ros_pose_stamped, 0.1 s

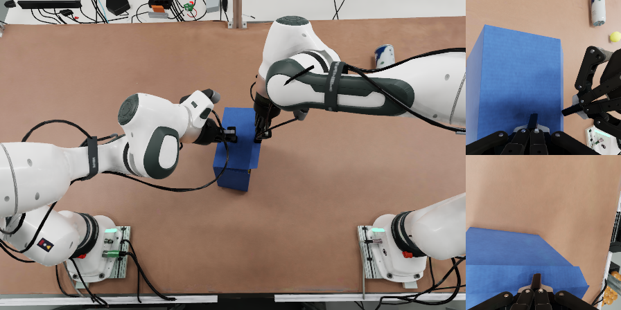R 254 -45 275, -37 15 -92, -93 -7 36, 0. L 254 27 281, 15 -61 -78, -14 -79 59, 0. Camera -81 21 1039, 35 1 -94, 0 -100 -1
right_pose: {position: {x: 0.2543, y: -0.0450, z: 0.2753}, orientation: {x: 0.705, y: -0.679, z: -0.189, w: 0.075}}
right_gripper: {position: 0.0000}
left_pose: {position: {x: 0.2545, y: 0.0268, z: 0.2805}, orientation: {x: 0.941, y: -0.044, z: 0.096, w: 0.320}}
left_gripper: {position: 0.0000}

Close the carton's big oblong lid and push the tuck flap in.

right_pose: {position: {x: 0.2594, y: -0.0439, z: 0.2716}, orientation: {x: 0.704, y: -0.685, z: -0.173, w: 0.071}}
left_pose: {position: {x: 0.2545, y: 0.0271, z: 0.2793}, orientation: {x: 0.942, y: -0.043, z: 0.096, w: 0.320}}
left_gripper: {position: 0.0001}
